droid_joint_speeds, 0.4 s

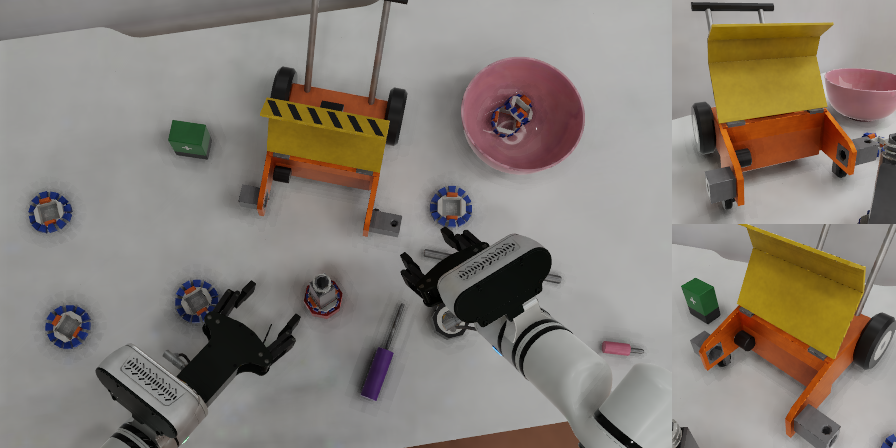R joints -7 104 -133 -114 -1 47 28, 330 -126 103, 64 28 -71, 40 -91 0, 48. L joints 6 -103 140 71 5 23 -24, 299 66 66, 63 -66 -41, -71 -70 3, 58. Camera 152 9 975, 25 -4 -97, -15 -99 0

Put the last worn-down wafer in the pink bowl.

[0.00, 0.14, -0.23, 0.06, -0.14, -0.02, -0.08, 0.19, 0.21, -0.16, -0.17, 0.21, -0.04, -0.33, 0.08, 0.00]
